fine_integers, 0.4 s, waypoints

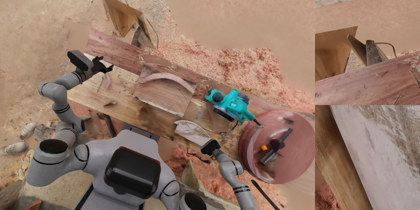R 110 -457 22, -7 -15 -99, 91 -42 0, 64. L 341 328 126, 57 -15 -81, -29 -96 -3, 64. Camera 313 14 908, -9 -4 -99, 39 -92 0
11024,-45706,2155,25721,16360,-2108,6357,34129,32769,12612,28968,-4398,9510,6420

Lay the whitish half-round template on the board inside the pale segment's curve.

11141,-45609,1526,25798,16270,-2043,2206,34129,32769,12612,28968,-4398,9510,6420
